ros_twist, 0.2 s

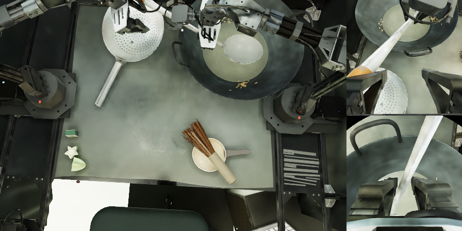R 170 -98 238, 20 17 -97, 98 1 20, 19. L 165 80 306, 10 -66 -75, -99 -15 1, 54. Camera -284 -27 1012, 22 1 -98, 6 -100 1

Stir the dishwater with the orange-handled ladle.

right_twist: {linear: {x: -0.005, y: -0.008, z: 0.001}, angular: {x: -0.06, y: 0.28, z: -0.54}}
right_gripper: {position: 0.000}
left_twist: {linear: {x: 0.002, y: -0.001, z: 0.002}, angular: {x: 0.00, y: 0.00, z: 0.00}}
left_gripper: {position: 0.054}
